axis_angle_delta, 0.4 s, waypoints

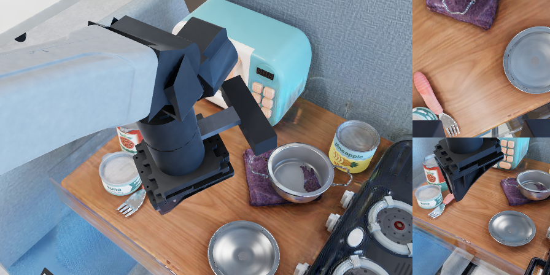R 237 43 98, 20 -1 -98, -49 -87 -10, 24. Camera 42 -183 569, 51 40 -76, 61 -79 0

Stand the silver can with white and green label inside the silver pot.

position: 0.1 9.8 0.5; rotation: 0.10 -0.09 -0.99 34.9; gripper: 2.4
